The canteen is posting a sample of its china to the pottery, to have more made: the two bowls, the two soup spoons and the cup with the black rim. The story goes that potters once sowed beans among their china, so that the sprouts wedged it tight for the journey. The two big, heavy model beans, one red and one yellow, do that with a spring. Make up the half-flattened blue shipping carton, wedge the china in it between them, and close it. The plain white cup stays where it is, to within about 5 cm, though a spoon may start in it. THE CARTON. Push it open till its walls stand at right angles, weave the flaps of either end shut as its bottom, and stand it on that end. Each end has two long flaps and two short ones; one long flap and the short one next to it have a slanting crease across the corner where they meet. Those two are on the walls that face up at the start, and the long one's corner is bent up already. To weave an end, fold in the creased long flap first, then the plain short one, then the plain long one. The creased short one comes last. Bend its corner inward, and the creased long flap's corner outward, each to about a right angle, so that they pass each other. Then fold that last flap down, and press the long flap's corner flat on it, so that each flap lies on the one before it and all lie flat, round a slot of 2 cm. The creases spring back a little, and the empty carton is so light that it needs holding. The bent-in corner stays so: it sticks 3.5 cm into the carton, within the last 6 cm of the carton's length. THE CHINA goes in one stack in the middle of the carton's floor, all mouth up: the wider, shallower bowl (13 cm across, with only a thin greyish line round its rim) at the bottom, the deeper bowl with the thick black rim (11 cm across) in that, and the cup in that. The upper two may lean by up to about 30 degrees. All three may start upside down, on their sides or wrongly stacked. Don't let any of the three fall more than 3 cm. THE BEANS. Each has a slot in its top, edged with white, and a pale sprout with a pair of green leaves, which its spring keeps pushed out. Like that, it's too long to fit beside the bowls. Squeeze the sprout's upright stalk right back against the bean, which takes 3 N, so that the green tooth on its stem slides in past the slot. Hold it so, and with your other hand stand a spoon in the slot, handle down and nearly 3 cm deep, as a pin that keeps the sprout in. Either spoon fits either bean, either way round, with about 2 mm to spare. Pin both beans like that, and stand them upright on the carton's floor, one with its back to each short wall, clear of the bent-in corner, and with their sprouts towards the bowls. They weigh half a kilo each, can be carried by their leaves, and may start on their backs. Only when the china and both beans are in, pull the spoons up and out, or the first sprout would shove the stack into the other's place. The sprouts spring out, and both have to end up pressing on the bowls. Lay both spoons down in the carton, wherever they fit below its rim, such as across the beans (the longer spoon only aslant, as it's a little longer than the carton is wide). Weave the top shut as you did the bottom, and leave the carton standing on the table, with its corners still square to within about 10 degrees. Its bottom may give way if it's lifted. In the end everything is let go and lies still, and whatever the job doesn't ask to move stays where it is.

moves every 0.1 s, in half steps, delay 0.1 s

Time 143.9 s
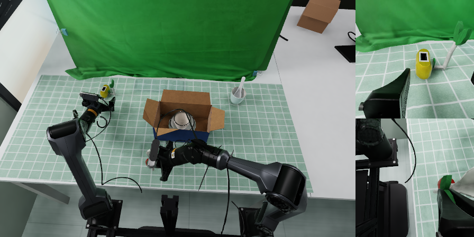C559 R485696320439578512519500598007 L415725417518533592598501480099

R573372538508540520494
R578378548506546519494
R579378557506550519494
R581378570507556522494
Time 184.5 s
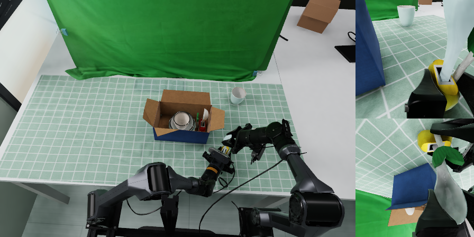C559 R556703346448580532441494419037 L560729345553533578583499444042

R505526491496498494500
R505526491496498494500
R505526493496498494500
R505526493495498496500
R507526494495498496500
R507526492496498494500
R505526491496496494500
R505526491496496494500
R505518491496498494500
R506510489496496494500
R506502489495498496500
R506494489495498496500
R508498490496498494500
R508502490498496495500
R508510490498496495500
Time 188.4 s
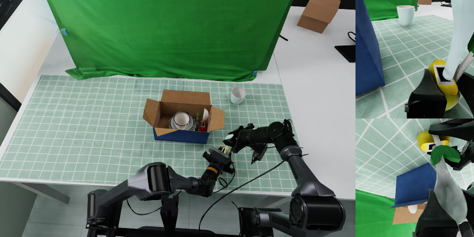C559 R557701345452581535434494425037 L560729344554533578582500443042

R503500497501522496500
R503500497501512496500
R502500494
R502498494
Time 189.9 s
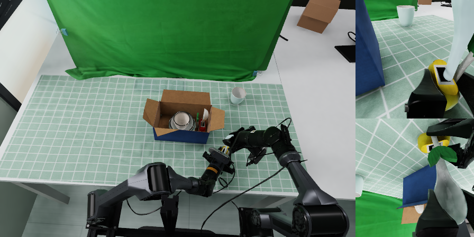C559 R557701345457581541426495432037 L560729344554533578582500443042

R509506499507512509500
R504506500504506506500
R501506498
R499506497
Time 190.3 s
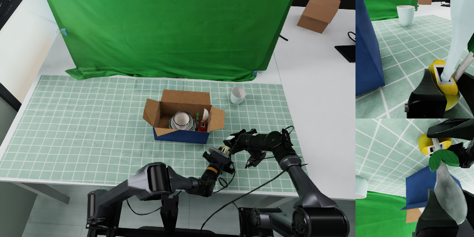C559 R558703345456578545423493436037 L560729344554533578582500443042

R499512497
R500516500
R498520499
R498522499
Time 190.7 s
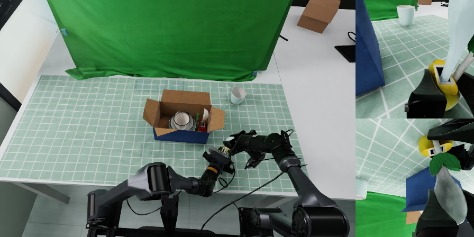C559 R558705345456577545423494436037 L560729344554533578582500443042

R500516500
R498508499
R499504497
R501504498
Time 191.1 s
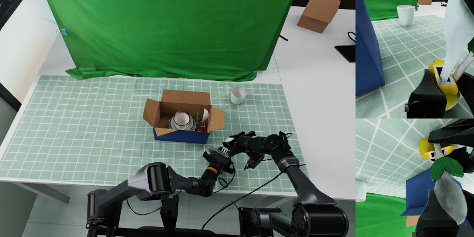C559 R558707345456577546423494436037 L560729344554533578582500443042

hold
R499504497
R501504498
R501504498
R501504498
R499504497
R499504497
R501504498
hold
R500504500
hold
R502504501498500499514
R503504503498500499511
R511476493501500498506 L501500498499500502514
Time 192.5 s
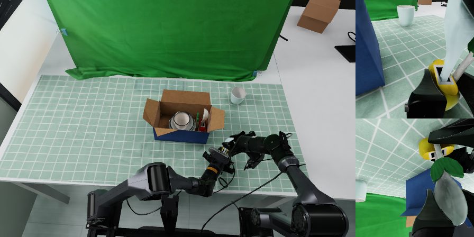C559 R558708345456577545423493436047 L560729344554533578582500443042

R521448484 L500500500500500500505
R525426477 L500500500500500500523
R524418470 L502498501502502501520
R515442476 L491490484502502501511
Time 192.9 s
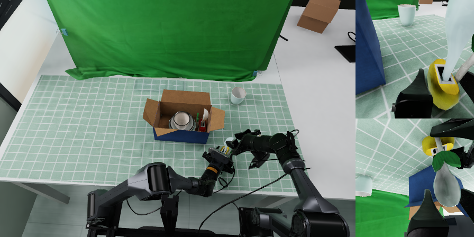C559 R562699344457577547422495437047 L560730345553533578583499444069

R506470483 L480480467
R502488490 L471472457
R500492494 L470460448
R500490494 L470458448
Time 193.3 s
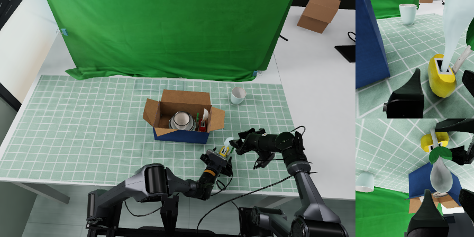C559 R563696342456577546423494437047 L556728339553534578583500444069

R500490494 L467460450
R500490494 L478470466
R500490494 L487480482
R500490496 L496488494
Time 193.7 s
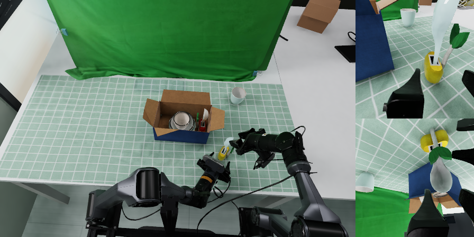C559 R563696342457577546423494437047 L553724334553534578583499444069

R500492496 L497490497
R501496498 L497490497
L497490497
L497490497
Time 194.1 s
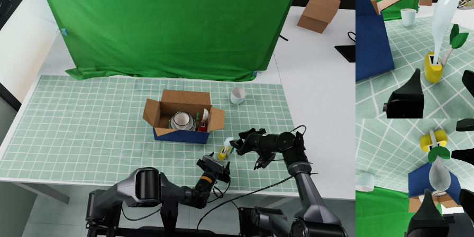C559 R563695342457577546423495437047 L552724334553534578583499444069

L497488497
L499488497
L499490497
L500492496
L500494496
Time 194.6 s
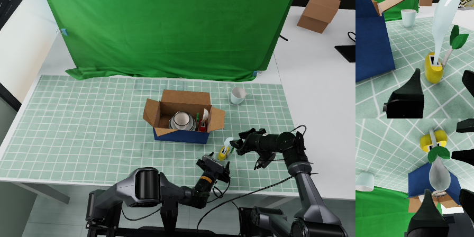C559 R563695342457577546423495436047 L552723334553533578583499444069

L500492496
L499492497
L499494497
L499494497
L501494498
L501494496
L499494497
L499494497
R511496498514482486500 L501494498
R522494498528464470500 L501494498
R529494496539448459500 L501494498
R527496495541442453500 L501494496
R524500492539442453500 L501492496
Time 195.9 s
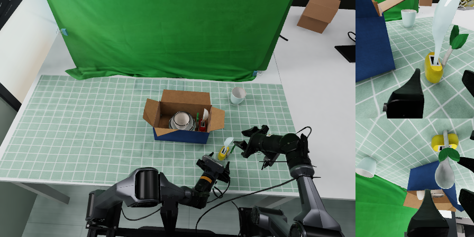C559 R568692342460576551441521422047 L552723334553533578583499444069

R520502492539442453500 L501494498
R520502492537440452500 L501494498
R519502494535440451500 L499494497
R517500495535442451500 L501494498
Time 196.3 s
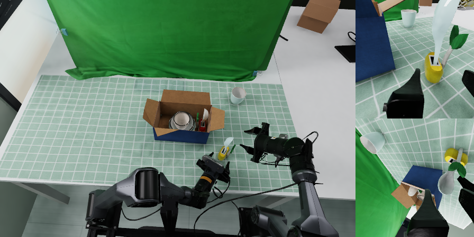C559 R572691341463575555478550416047 L552723334553533578583499444069

R515500495535442451500 L501494498
R515500495534442449500 L504466495483516489494
R515500495534442449500 L505438493466532477494
R514500497532442448500 L510424489450542473488
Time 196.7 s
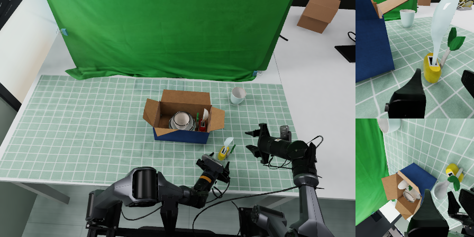C559 R575690341466574558521566428047 L552718333559536572579490440064

R516502497533442446500 L513424488443546475488
R516500497531442445500 L514436480444546490488
R517500495531442445500 L511446476448544502488
R517498495531444445500 L510454478459536519488
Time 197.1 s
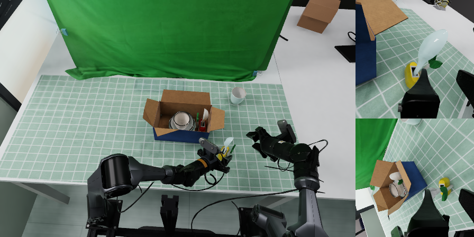C559 R578690340469574560561564453047 L555706332578547543561460431046

R517500495530444443500 L511454483466528528488
R516500497528444442500 L511462487481518540488
R518498498528444442500 L507472494488506551489
R522498498527446439500 L499492508505488562492
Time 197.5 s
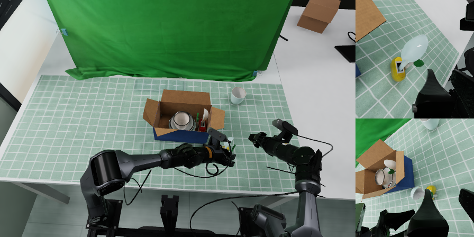C559 R581689340473573563588545486047 L558698329574563524558459430028

R523498496527446439500 L498514512514476565500
R525496495525448439500 L503548516522462561500
R529496496524450436500 L504568525531454560500
R518498498516466457500 L498554523523466541500
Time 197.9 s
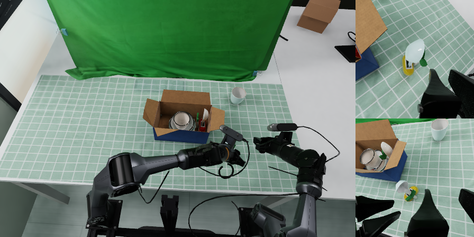C559 R586687339479572566598511519047 L560702331544580540578488438025

R507502498508482477500 L492530516513480522500
R502504501504494495500 L491506512507492509500
R500504500 L497494509505496504500
R497504501 L496496511
